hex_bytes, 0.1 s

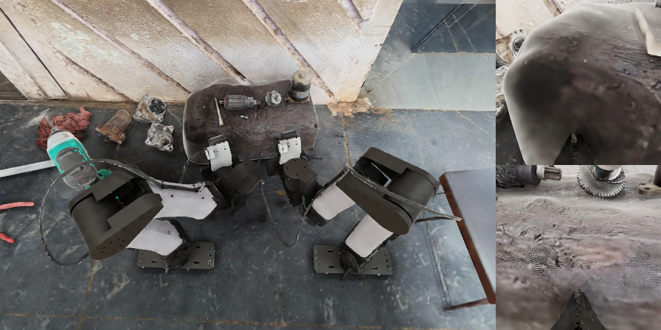R 76 728 461, -25 17 95, 97 1 25, 0. L -104 725 435, -36 22 91, 93 1 37, 0. Camera 842, -1 88 47, 100 1 0

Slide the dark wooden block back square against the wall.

7FA7F280E7E47FC7F5FFF80D7FB81D7F1800801FFF
